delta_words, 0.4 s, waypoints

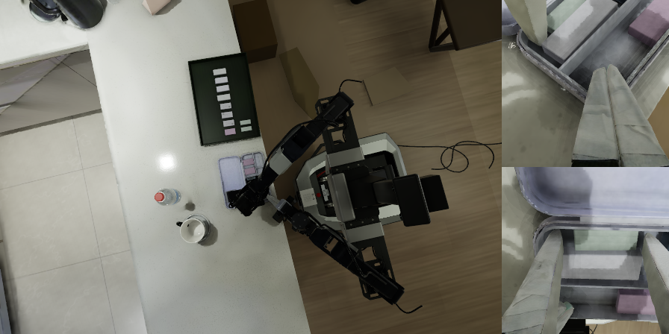R 3 1215 8, -14 99 -4, -24 0 97, 50. L 79 1213 -17, -71 41 57, 63 0 78, 0. Camera 1234, 0 100 9, 100 0 0

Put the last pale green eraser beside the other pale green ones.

R down 3 tipaway 0 close 17 L right 4 down 8 near 2 tipnear 1 cw 1 tipright 1
